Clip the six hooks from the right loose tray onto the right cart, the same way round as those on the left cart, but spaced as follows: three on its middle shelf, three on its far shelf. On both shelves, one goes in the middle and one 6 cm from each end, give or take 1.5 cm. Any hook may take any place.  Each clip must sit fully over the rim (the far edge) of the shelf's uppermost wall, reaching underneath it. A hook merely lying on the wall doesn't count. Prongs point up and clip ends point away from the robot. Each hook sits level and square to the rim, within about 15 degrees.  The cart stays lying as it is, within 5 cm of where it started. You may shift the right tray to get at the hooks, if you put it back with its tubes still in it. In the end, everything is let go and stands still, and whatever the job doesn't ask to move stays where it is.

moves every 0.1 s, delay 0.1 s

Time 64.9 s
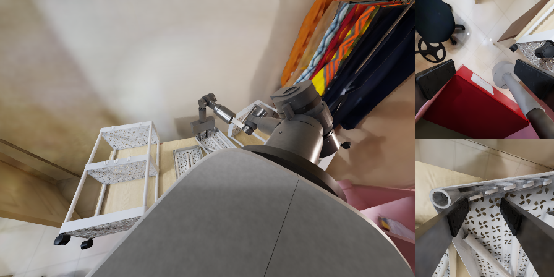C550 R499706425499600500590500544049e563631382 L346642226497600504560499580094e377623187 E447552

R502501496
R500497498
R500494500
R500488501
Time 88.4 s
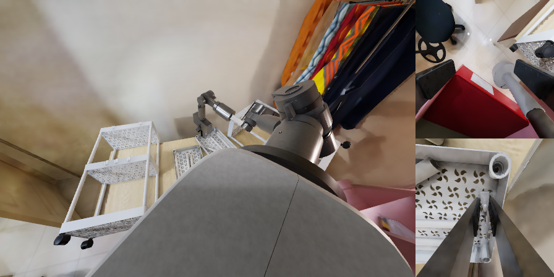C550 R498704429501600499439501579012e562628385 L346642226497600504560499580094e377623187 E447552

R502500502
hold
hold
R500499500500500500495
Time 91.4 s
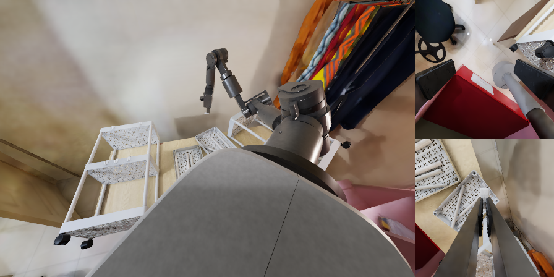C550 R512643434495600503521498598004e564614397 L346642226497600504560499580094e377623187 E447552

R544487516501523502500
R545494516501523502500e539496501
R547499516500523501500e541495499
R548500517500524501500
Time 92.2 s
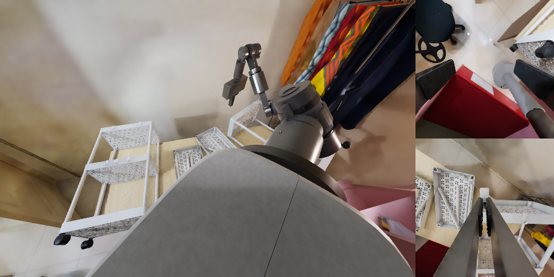C550 R549644445494599508573499569004e592613393 L346642226497600504560499580094e377623187 E447552

R514525498
R508520496
R505513497
R502508498
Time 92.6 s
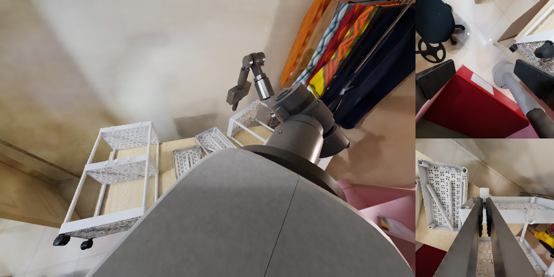C550 R553653444494600508573499568004e598615389 L346642226497600504560499580094e377623187 E447552

R501504499
hold
hold
hold
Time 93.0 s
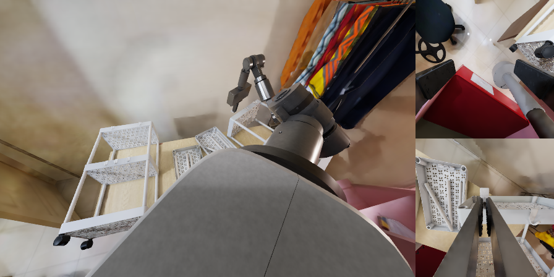C550 R553654444494600508573499568004e600616387 L346642226497600504560499580094e377623187 E447552

R501502497
R504504494
R506503495
R506502496
R504501496
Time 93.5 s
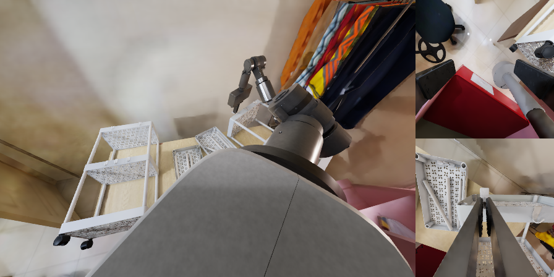C550 R555655442494600508572499569004e601617386 L346642226497600504560499580094e377623187 E447552

R503501497
R502501498
hold
hold
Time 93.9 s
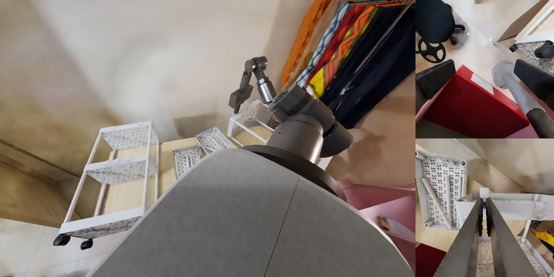C550 R556656441494600508572499569004e603617385 L346642226497600504560499580094e377623187 E447552

hold
R500501499
R500502498
R502501498
R503500498
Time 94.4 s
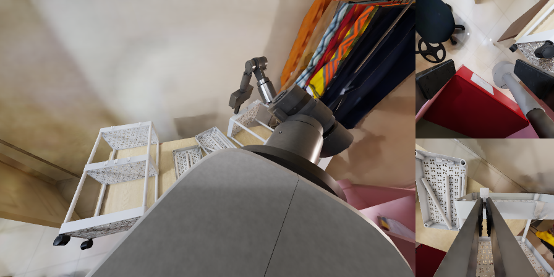C550 R556656440494600508573499569004e603617385 L346642226497600504560499580094e377623187 E447552

R504500497
R504501496
R504501495
R504501495
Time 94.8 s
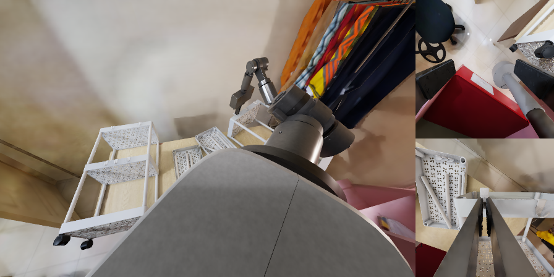C550 R558656439494600508573499569004e605617383 L346642226497600504560499580094e377623187 E447552

R503501498
hold
hold
hold
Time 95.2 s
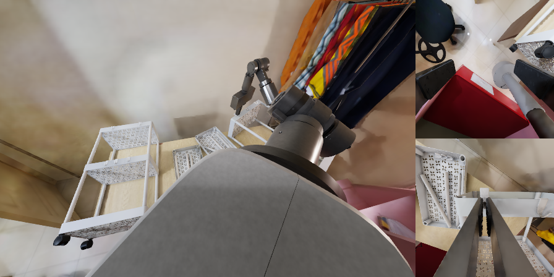C550 R558656438494600508573499569004e606618383 L346642226497600504560499580094e377623187 E447552

R499500501
R498500502
R499499500
R501499498
R502500497
R503501497
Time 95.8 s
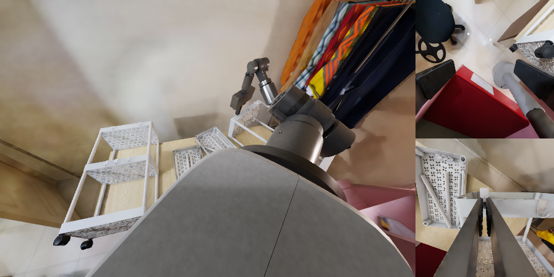C550 R558656438494599508573499569004e606618383 L346642226497600504560499580094e377623187 E447552

R503501497
R503500497
R502500498
hold
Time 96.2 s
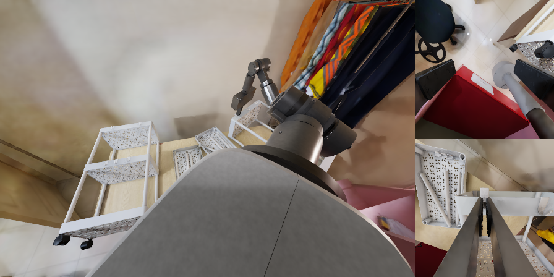C550 R560656437494599508573499569004e607618382 L346642226497600504560499580094e377623187 E447552

hold
hold
R500500500500500500514
R500500500500500500511
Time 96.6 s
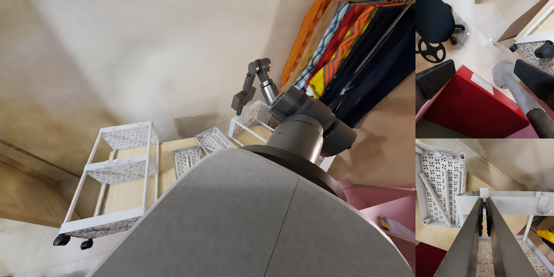C550 R560656437494599508573499569012e607618382 L346642226497600504560499580094e377623187 E447552

hold
hold
hold
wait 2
R500500500500482498540
